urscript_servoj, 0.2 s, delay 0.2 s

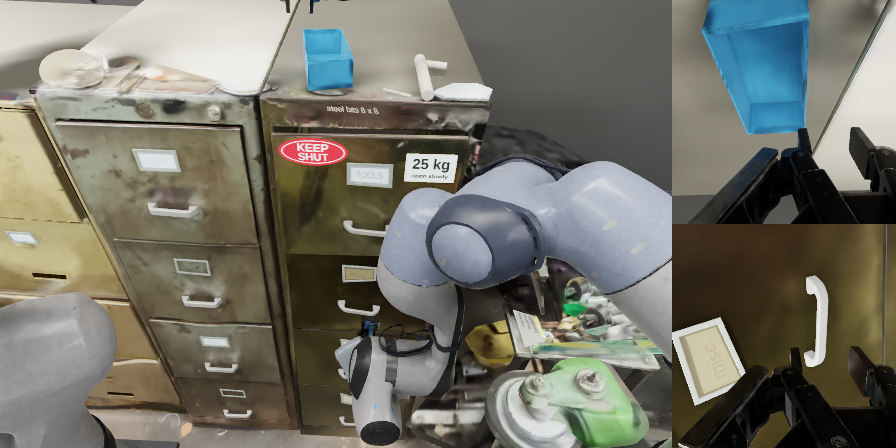R joints 48 68 9 -110 -130 110 93, 436 -5 919, 91 6 -41, -41 15 -90, 42. L joints 30 0 -58 -99 27 126 -45, 629 136 1597, 58 10 -81, -12 99 4, 36. Camera -192 37 1828, 74 3 -67, 4 -100 0
servoj([0.8390, 1.1861, 0.1491, -1.9127, -2.2714, 1.9162, 1.6165]) # right
rq_move(132) # right
servoj([0.5163, -0.0033, -1.0101, -1.7255, 0.4699, 2.1947, -0.7835]) # left
rq_move(150) # left

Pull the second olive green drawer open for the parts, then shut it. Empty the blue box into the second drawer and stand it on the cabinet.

servoj([0.8377, 1.1795, 0.1559, -1.9157, -2.2675, 1.9221, 1.6188]) # right
servoj([0.5421, -0.0570, -1.0106, -1.7631, 0.4103, 2.1954, -0.7404]) # left
rq_move(151) # left
